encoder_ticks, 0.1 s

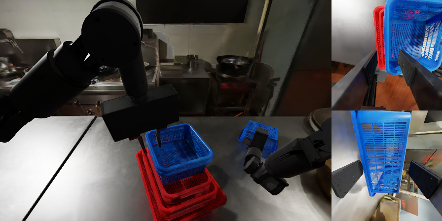R joints 1 95 92 68 48 -54 -110, 721 -417 69, 78 -52 -34, 28 -19 94, 78. L joints -37 103 149 57 79 119 -103, 458 52 282, 20 -7 -98, 35 -93 14, 35. Torso joints 494. Base. Camera 134 -3 580, 86 3 -51, 3 -100 -1
2064,3127,3092,2816,2592,1435,801,78,1629,3224,3741,2701,2950,3404,880,35,494,0,0,2048

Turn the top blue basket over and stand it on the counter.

2064,3127,3092,2815,2592,1435,801,86,1629,3224,3741,2701,2950,3405,880,34,494,0,0,2048
